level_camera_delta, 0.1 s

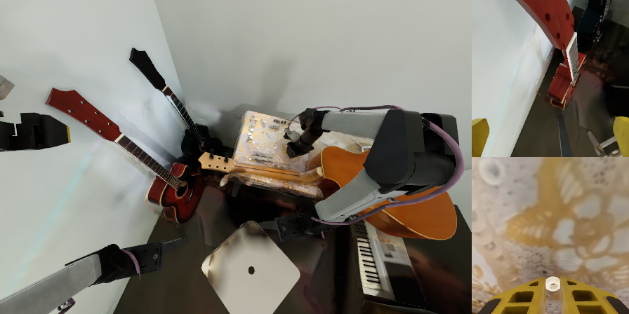R 324 546 306, 0 100 -2, 94 0 35, 10. L -395 258 159, -10 89 45, 98 2 17, 94. Camera 567, 8 88 46, 100 -9 0

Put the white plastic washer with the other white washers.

R463467514501484500490 L500500500500500500501
